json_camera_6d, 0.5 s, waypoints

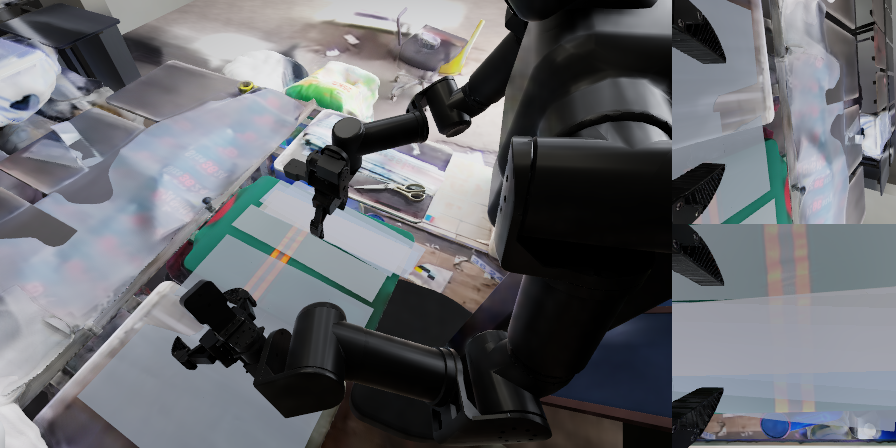R -16 0 973, 2 55 84, 52 -72 46, 105. L -266 185 655, -67 -4 74, 60 -63 50, 105. Camera 799, 1 -61 -79
{"right": {"position": [-0.016, 0.000, 0.973], "rotation": [-0.853, -0.429, 0.297, 0.522, -0.720, 0.458], "gripper": 0.105}, "left": {"position": [-0.266, 0.185, 0.655], "rotation": [-0.446, -0.778, -0.441, 0.597, -0.626, 0.501], "gripper": 0.105}}

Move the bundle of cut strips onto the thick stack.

{"right": {"position": [-0.012, 0.016, 1.001], "rotation": [-0.856, -0.433, 0.283, 0.517, -0.724, 0.456], "gripper": 0.105}, "left": {"position": [-0.266, 0.185, 0.655], "rotation": [-0.446, -0.778, -0.441, 0.597, -0.626, 0.501], "gripper": 0.105}}
